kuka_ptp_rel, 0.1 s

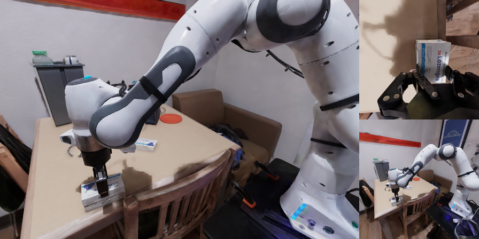R joints 34 38 16 -100 -14 136 -23, 451 490 51, 1 -1 -100, -98 20 -1, 59. Camera 15 572 481, 67 -61 -42, -65 -76 6

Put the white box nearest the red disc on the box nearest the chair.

PTP_REL {A1 0.12, A2 0.01, A3 -0.10, A4 0.01, A5 -0.03, A6 0.00, A7 0.05}
GRIP(26.1)
